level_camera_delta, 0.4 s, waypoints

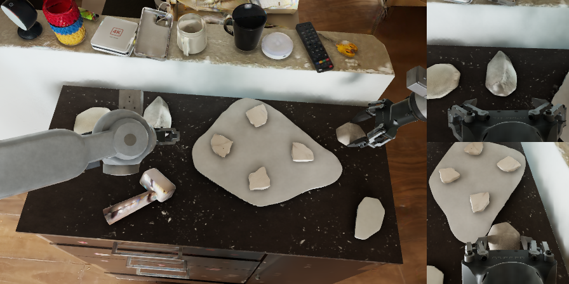R 333 782 422, -48 87 12, 24 0 97, 63. L -150 791 423, 0 87 50, 100 1 -2, 102. Camera 862, 0 89 45, 100 0 0

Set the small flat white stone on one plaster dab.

R399485469500473500459 L500500500
